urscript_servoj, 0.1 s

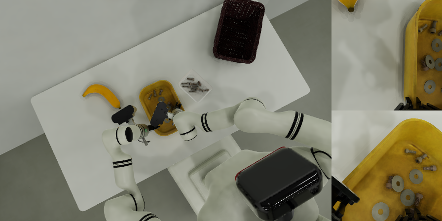R joints 103 129 -175 -36 86 54 48, 346 35 17, 30 -7 -95, 54 -81 23, 11. L joints -36 -104 103 67 -56 -86 -20, 318 158 49, -7 -29 -95, -8 -95 29, 9. Camera 273 122 1007, 9 -5 -99, -53 -85 0
servoj([1.7919, 2.2513, -3.0463, -0.6295, 1.4924, 0.9451, 0.8390]) # right
rq_move(206) # right
servoj([-0.6216, -1.8096, 1.7988, 1.1670, -0.9779, -1.4975, -0.3407]) # left
rq_move(217) # left

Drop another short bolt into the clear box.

servoj([1.8067, 2.2305, -3.0449, -0.6689, 1.4916, 0.9540, 0.8631]) # right
rq_move(255) # right
rq_move(234) # left
